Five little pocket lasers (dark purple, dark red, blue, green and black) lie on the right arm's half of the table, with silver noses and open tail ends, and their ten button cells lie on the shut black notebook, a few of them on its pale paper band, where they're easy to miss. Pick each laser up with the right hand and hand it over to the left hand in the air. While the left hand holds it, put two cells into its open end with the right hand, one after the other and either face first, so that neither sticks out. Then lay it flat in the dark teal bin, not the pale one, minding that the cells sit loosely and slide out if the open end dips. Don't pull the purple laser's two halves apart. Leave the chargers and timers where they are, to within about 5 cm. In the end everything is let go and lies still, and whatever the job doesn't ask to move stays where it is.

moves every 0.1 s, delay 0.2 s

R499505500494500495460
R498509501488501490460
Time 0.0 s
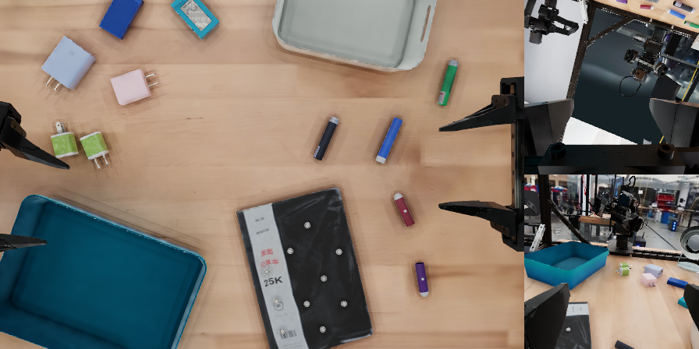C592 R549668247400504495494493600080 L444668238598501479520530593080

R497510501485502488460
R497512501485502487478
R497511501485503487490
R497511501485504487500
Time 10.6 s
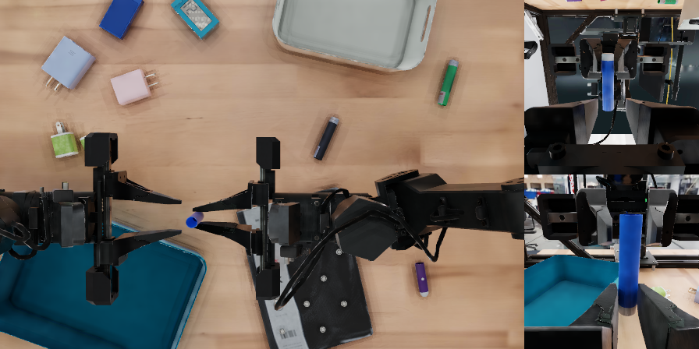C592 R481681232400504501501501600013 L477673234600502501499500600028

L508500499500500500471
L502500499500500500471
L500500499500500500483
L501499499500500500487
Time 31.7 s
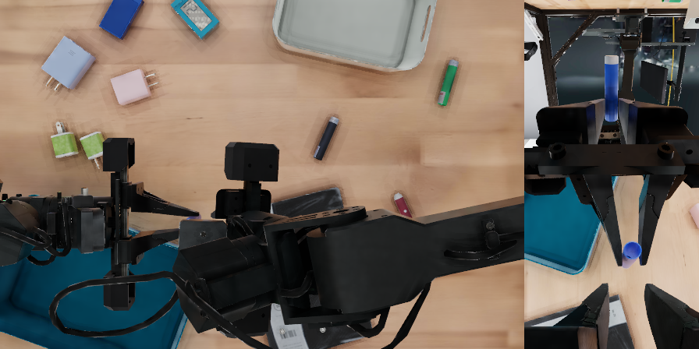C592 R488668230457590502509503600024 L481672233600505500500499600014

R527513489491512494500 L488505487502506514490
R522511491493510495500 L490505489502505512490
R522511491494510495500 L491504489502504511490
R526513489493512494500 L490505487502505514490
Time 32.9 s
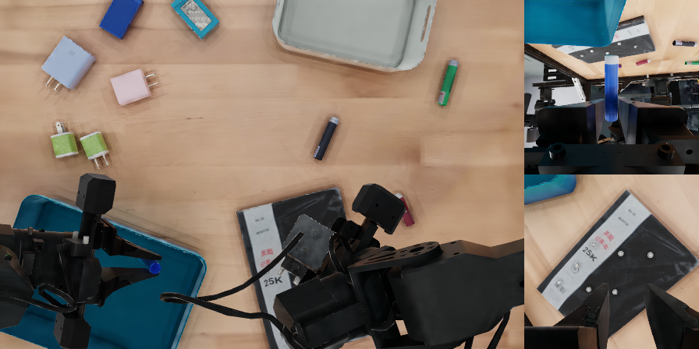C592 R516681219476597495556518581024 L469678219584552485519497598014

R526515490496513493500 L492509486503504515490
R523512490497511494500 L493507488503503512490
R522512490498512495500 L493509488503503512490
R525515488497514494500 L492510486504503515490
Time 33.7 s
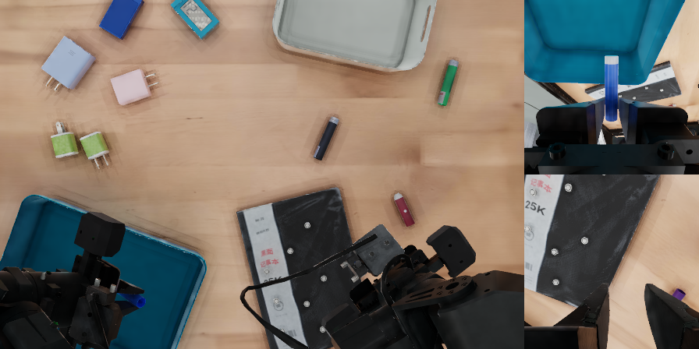C592 R535692212489599495582512556024 L463684209558580484528498596014

R521514491500512494500 L493510489504502512490
R525517490500514494500 L493512487505502514490
R520515491500512495500 L494509489504502512490
R517514492500511496500 L494510490503501512490
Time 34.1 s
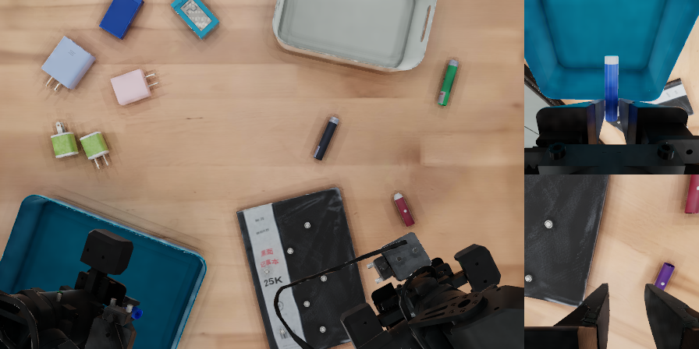C592 R544697209495600497591506541024 L460688204544589486531499595014

R517515492501511496500 L495511491504501512490
R519516492501511496500 L495511491504501512490
R511509495501507497500 L497506494503501507490
R505507498501504498500 L497508495503500507490
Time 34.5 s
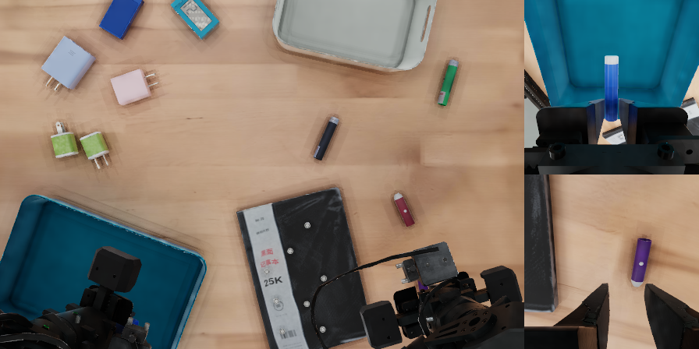C592 R551703206500600499597500525024 L458692200528596490533500594014

R503507498500504498500 L497510495504501509490
R504507499500503498500 L497511495504501510490
R504506499500503499500 L497508495503501508490
R503504499 L498505497502500504490
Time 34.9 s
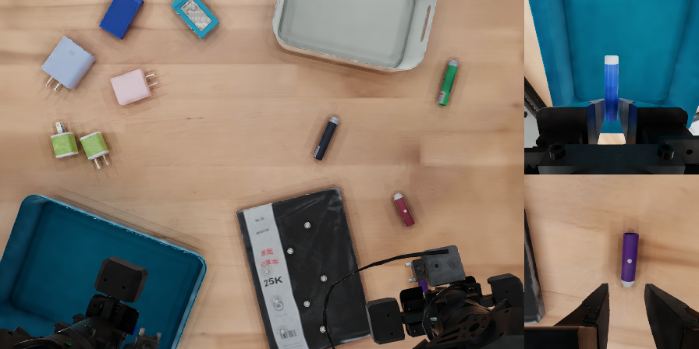C592 R554706206502600500598498518024 L457695198516599495534500594014

R501502499 L498505498502500504490
L499506499502500504490
L499506499502500504490
L499505499502501504490
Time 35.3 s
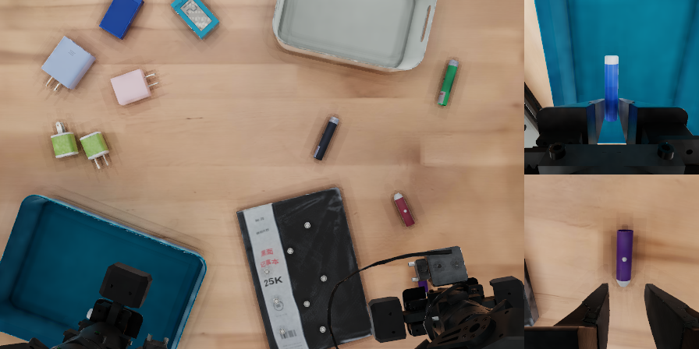C592 R555707205503600500599497516024 L456697197508600498535499594014

L499505500502500504490
L500504500502500504490
L499503500
hold
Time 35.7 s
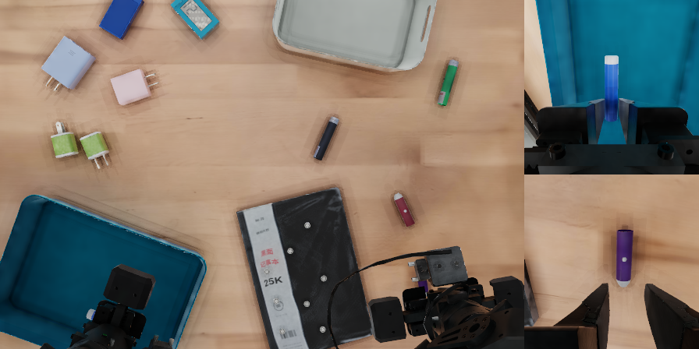C592 R555707205503600500599497516024 L456699197504600500535499594014

hold
hold
R499509502 L500508500
R498518503 L500514501
R499520503 L500522500
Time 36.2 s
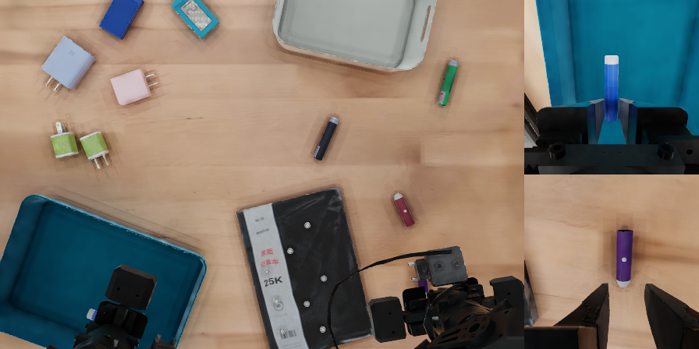C592 R555708205503600500599497516024 L456700197502600501535499594014

R500517501 L500526500
R500510500501500500475 L501527500
R500503500501500500475 L501525499
R497490501500500500486 L500518499
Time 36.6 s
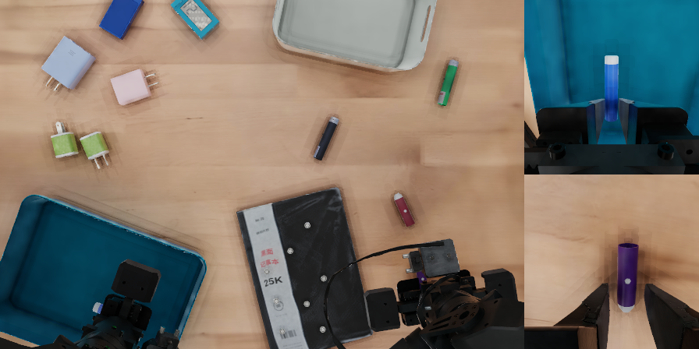C592 R555714206503600500599497516019 L456708197502600501535498594014

R494481502500500500488 L500513500
R487476504498495505488 L500506500499500499514
R483478507496490509488 L500503501500500500511
R480481508494487513490 L500493501500500500512
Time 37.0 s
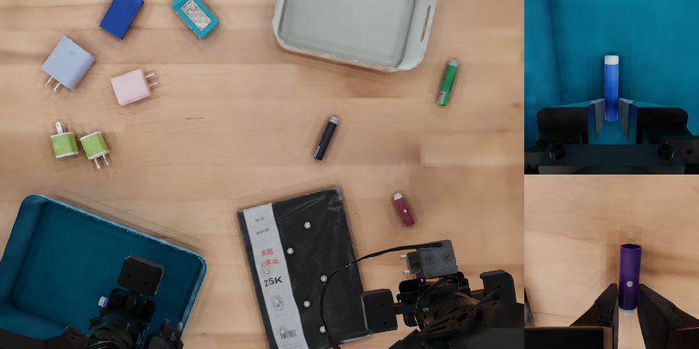C592 R553709207502600500598498517013 L455715197502600501535499594014

R480483508495486514490 L501484500
R481486508497486513490 L501474504
R481487508498487513490 L502466508
R487492506499492509490 L502474507
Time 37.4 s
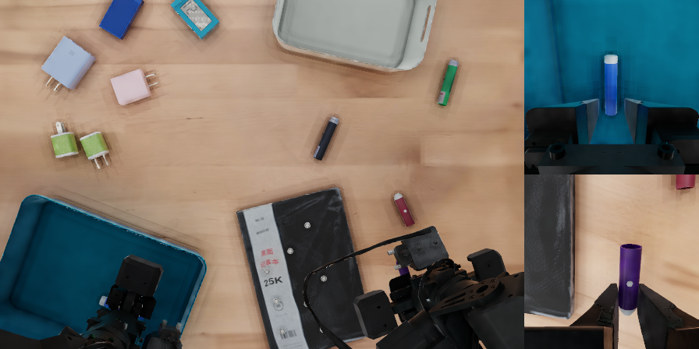C592 R545703210488599491593515533013 L455712197502600501535499594026

R485491506499492511490 L502480507498500495500
R481489507499490513490 L503481508496500490500
R477488510500487516490 L504480510494500486500
R477488509501487516490 L505483510494499485500
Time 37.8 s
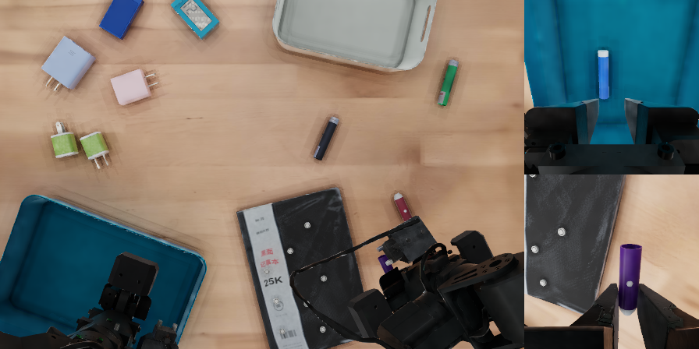C592 R538699212472595485583531547013 L456700200509600497534500594026

R478489509503488516490 L504486510494499485500
R477488509503489517490 L505486512494498484500
R477489509504490517490 L505487512494498484500
R477490510505491517490 L505488513495498484500
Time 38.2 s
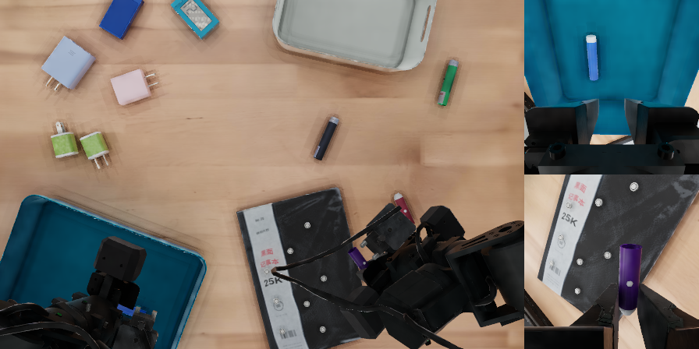C592 R529694215455587480565547560013 L458694205530595490533500594026

R478490510506491517490 L506488513495498484500
R477490510507491517490 L506488513496498484500
R477490509508492517490 L506488514496497484500
R477491509508493517490 L505489514496497484500
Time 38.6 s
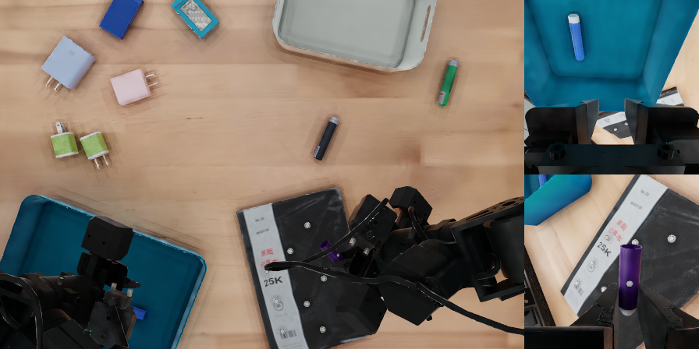C592 R521691218441578478547555569013 L460690209548586485531499595026

R477492510509494517490 L506489515496497484500
R477491510510495517490 L506490515496497484500
R477491510511496517490 L507490515496496484500
R478492510511497516490 L507491515496495484500
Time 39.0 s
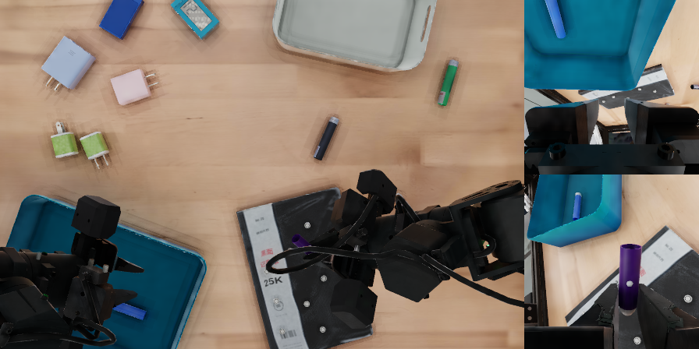C592 R511687222424562479523555580013 L463686215569571483527497596026

R477492510511497516490 L507491515497495484500
R478493510512498516490 L507491515497496484500
R478493509513499516490 L508492515497496484500
R478493509513499515490 L508493516497495484500
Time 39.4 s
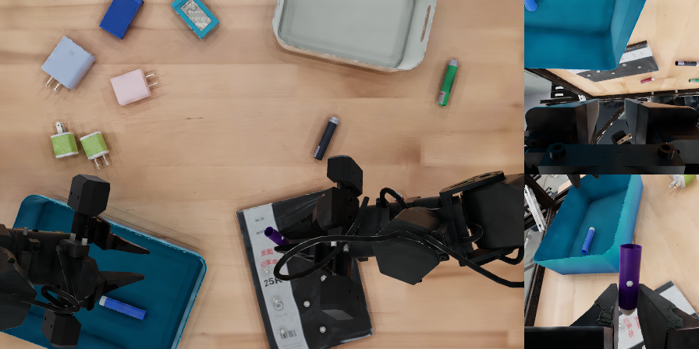C592 R504685225414549483509548587013 L465683220582555484521497598026

R478493510513500515490 L508493516497494485500
R478494509514501515490 L509493515497494484500
R477494509514502514490 L510494515498494484500
R479494508513503513490 L509495514498495486500
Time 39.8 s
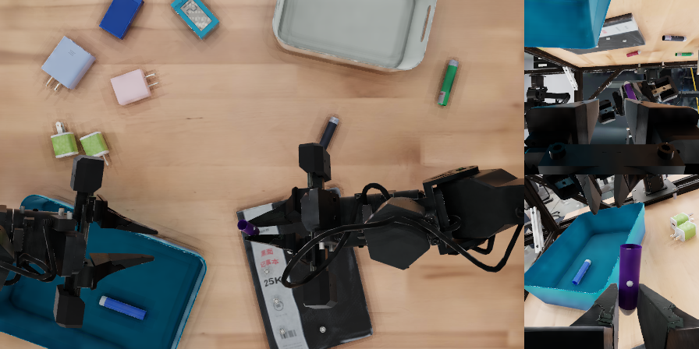C592 R495683228406532488499532595013 L469680226593535489513497599026

R486495506508503509490 L506496508498497491500
R489496504507502507490 L506498506498497493500
R489497503507502507490 L507499506499496493500
R489497504507502507490 L507499506499496493500
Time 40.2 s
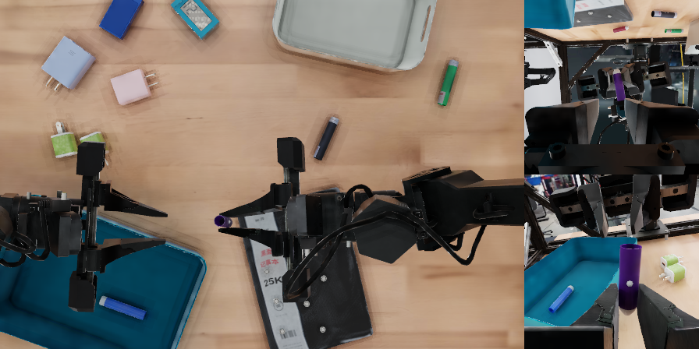C592 R488682230402518494498517598013 L472678231598519494507498600026

R491497504506502505490 L505498505499497493500
R494498502504501503490 L503499503499499496500
R495499501503501503490 L503501502500499497500
R495499501503502503490 L503501501500499497500
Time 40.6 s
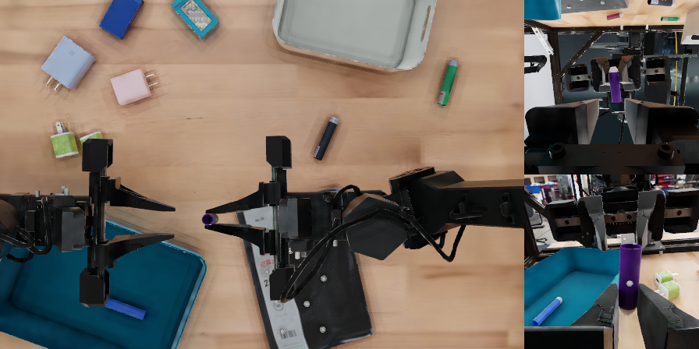C592 R485681231401511497498509600013 L474677233600509498503499600026

R494498501503502503490 L504499501499498497500
R494498502503501503490 L504500502499498497500
R495500501503501503490 L504500501499498497500
R496499501503501502490 L503499501500499497500
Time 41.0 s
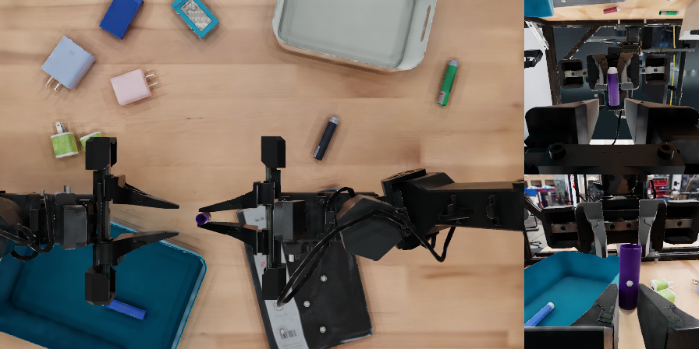C592 R483681232400507500500505600013 L476678233600505499501499600026

R498499501
hold
hold
hold
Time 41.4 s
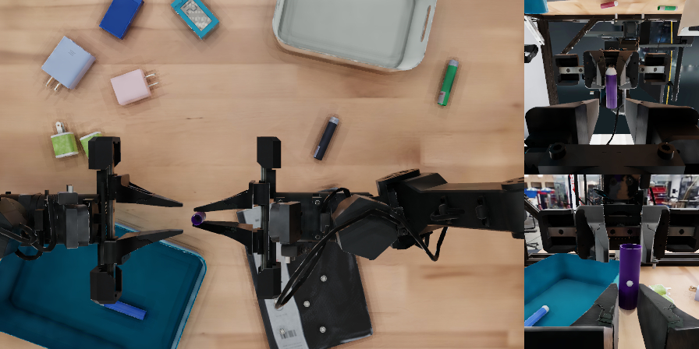C592 R481681232400505500500501600013 L476677234600502501499499600026

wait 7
L507500500
L515500499
L516500500
L514499500
L508500501500500500473
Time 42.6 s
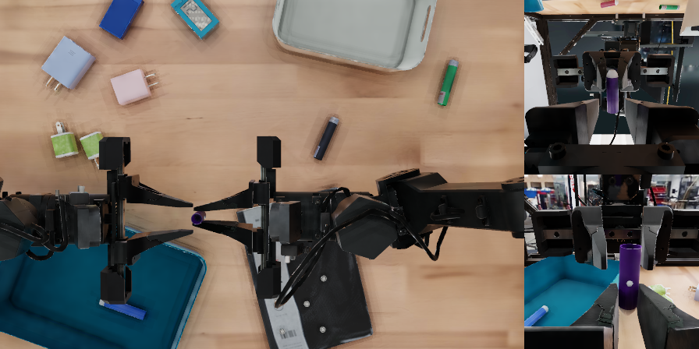C592 R481681232400505500500501600013 L480677234600502501499499600026

L502500501499500500473
L500501500500500500484
L500500500500500500488
L500500500500500500488
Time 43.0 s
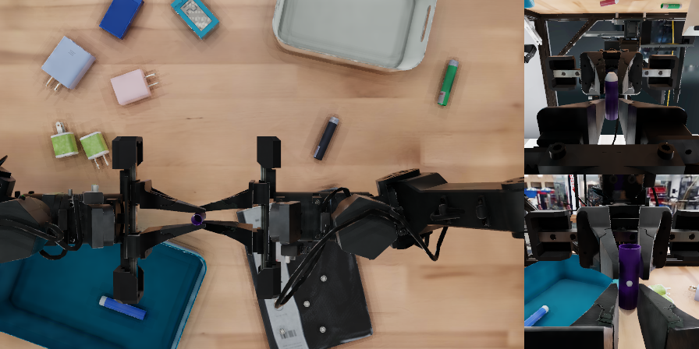C592 R481681232400505500500501600013 L483677234600502501499499600013

L500501500500499500488
R500499499500500501514
R500500499500500501512
R500500501500500500509
hold
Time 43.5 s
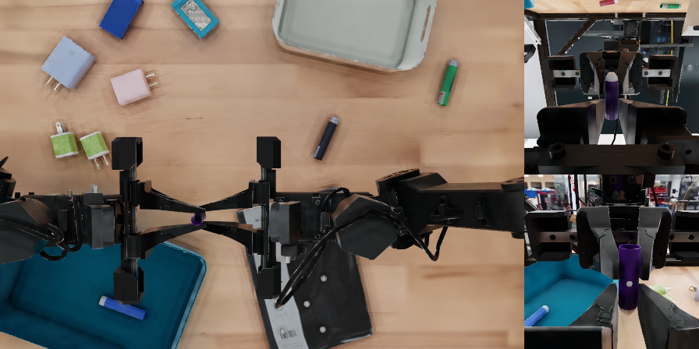C592 R481681232400504500500501600018 L483678234600502501499499600013

hold
hold
R509502498500500500492
R519505494500500500492
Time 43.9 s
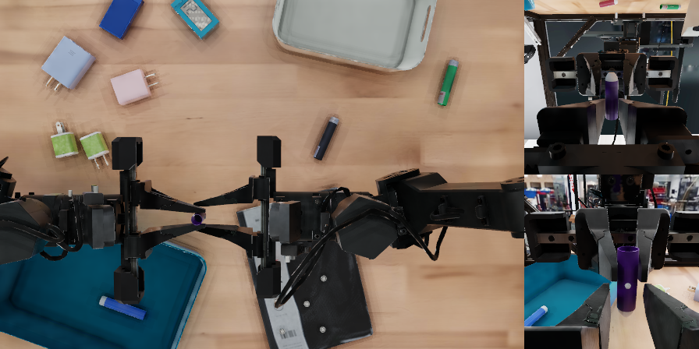C592 R481681232400504501501501600023 L483678234600502501499499600013

R523508490499498492495
R522508489497496485500
R520510488497495481500
R520512488497495481500
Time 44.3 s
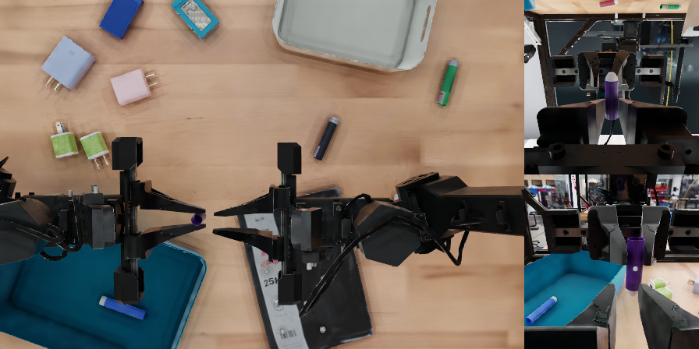C592 R488682230401510499499502600016 L483678234600502501499499600013

R520510487497496481500
R520512487498497480500
R519511485498497480500
R520511486499497480500
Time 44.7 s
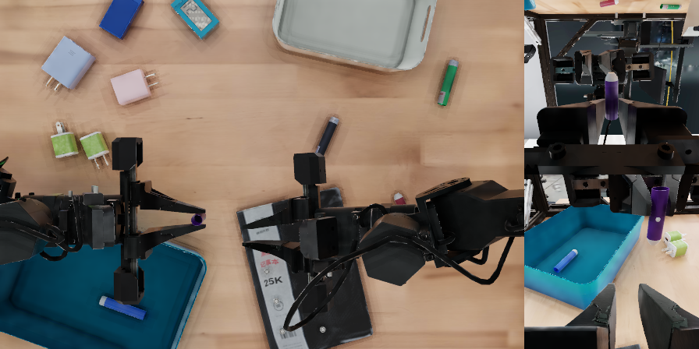C592 R496686225407537493495506600016 L483678234600502501499499600013

R519510485499497480500
R519512486500498480500
R519512485500499480500
R519511486500500480500
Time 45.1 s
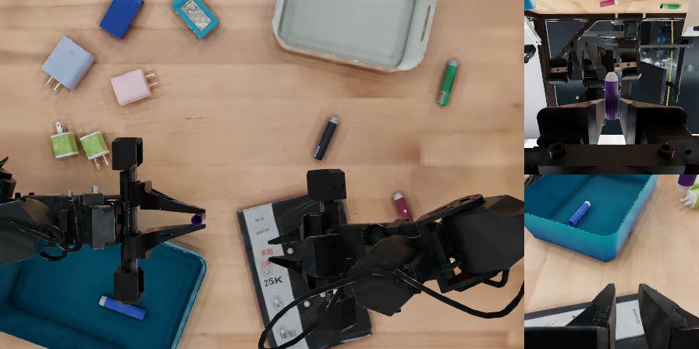C592 R505691219424564490494509599016 L483678234600502501499499600013

R520512486501500480500
R520514486502500480500
R519515485503500480500
R517513487503501481500
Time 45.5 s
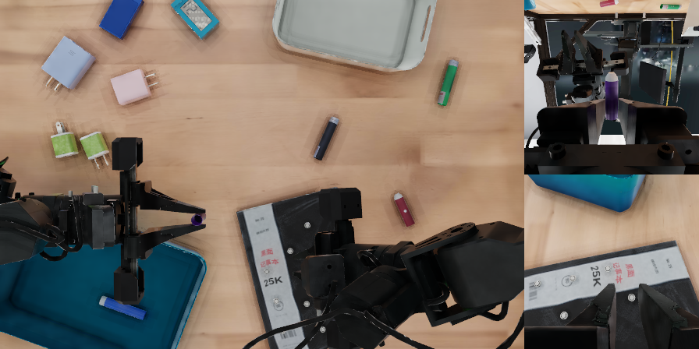C592 R511695215441580491496508600016 L483678234600502501499499600013

R511508492502501488500
R509508494502501490500
R508508493502501491500
R509509493502501491500
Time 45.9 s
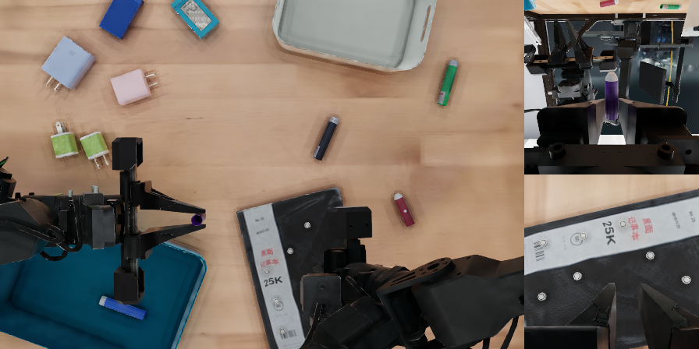C592 R517699210460591495499504600016 L483678234600502501499499600013

R507507495502501492500
R504503496501500495500
R503504498501501496500
R502504498501501496500
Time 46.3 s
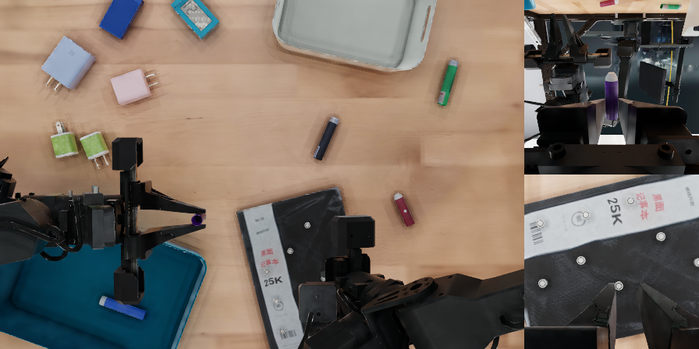C592 R520702208470595499500501600016 L483678234600502501499499600013

R502505498501501496500
R502504499501500496500
R502504498501500496500
R502504498501500496500
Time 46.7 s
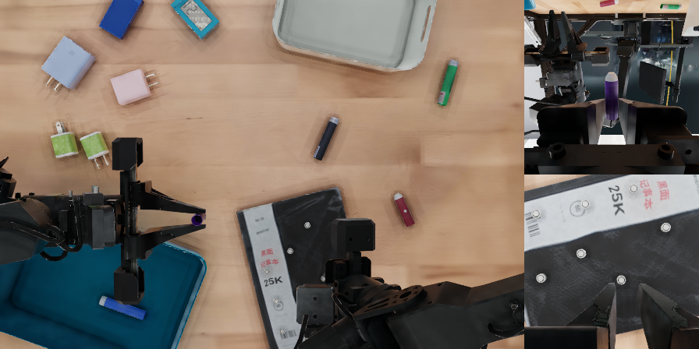C592 R521704208475597501501499600016 L483678234600502501499499600013

R501502499
hold
hold
hold
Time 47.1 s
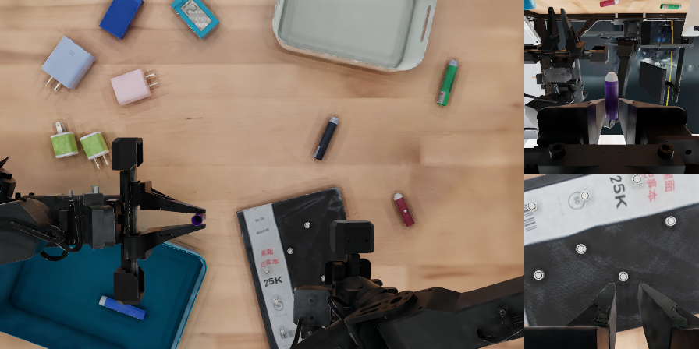C592 R521705207479598502501498600016 L483678234600502501499499600013

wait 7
R497506500
R496512500
R496516501
R497516501
R499512500
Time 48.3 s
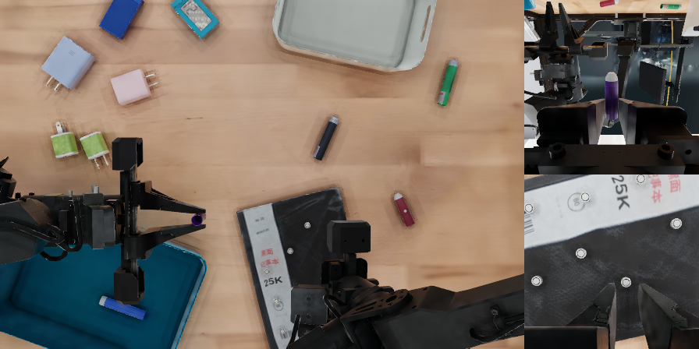C592 R520708207479598502502498600016 L483678234600502501499499600013

R500508500
R501504501500500500484
R500501501500500500484
R501501500501500500494
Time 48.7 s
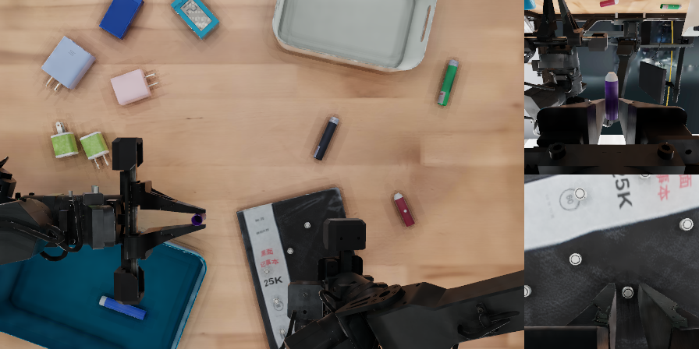C592 R520712207479598502502498600011 L483678234600502501499499600013

R500500500500500500494
R500500500500500500494
R498491503
R496482505
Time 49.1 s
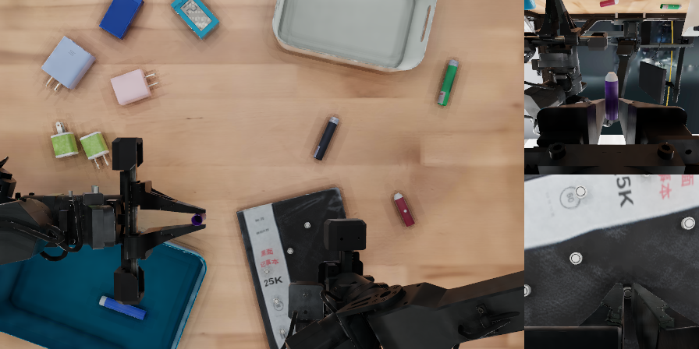C592 R520712207479598502502498600006 L483678234600502501499499600013

R485468513499500503494
R477461521499500506494
R470457526499500508494
R469459528499500508494
